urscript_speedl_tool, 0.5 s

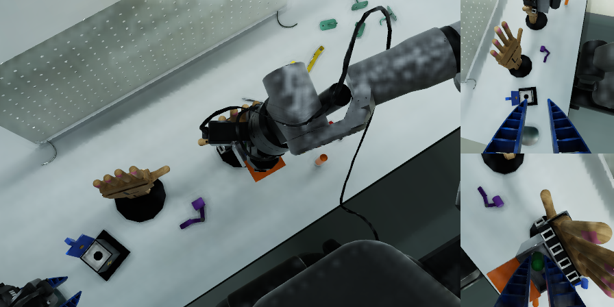R 39 877 191, -24 97 4, 0 -4 100, 18. L -263 734 -78, 40 82 42, 73 0 -69, 29. Camera 1055, 0 98 20, 100 0 0

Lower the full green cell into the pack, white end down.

speedl(in_tool([-0.001, 0.000, 0.003, 0.00, 0.00, 0.00]), a=5) # right
rq_move(225) # right
speedl(in_tool([0.000, 0.000, 0.000, 0.00, 0.00, 0.00]), a=5) # left
rq_move(179) # left
